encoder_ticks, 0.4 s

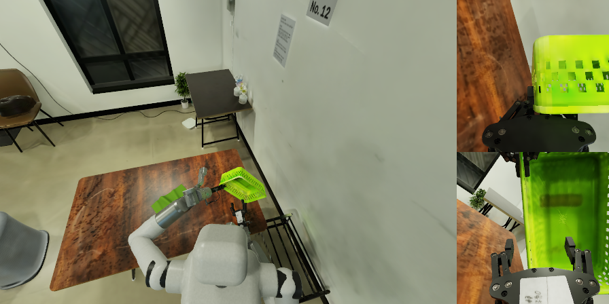R joints -22 13 -28 -110 -45 -5 -26, 407 -54 182, 92 27 28, 2 -76 65, 69. L joints -42 39 40 -121 -131 17 62, 472 37 254, 63 -54 -56, -2 -73 68, 5. Camera -108 -13 1226, 66 3 -75, 7 -100 2
1799,2196,1730,791,1539,1995,1757,69,1567,2497,2507,671,558,2239,2757,5

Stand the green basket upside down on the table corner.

1632,2343,1945,611,1826,2012,1890,70,1617,2538,2516,653,661,2274,2634,0
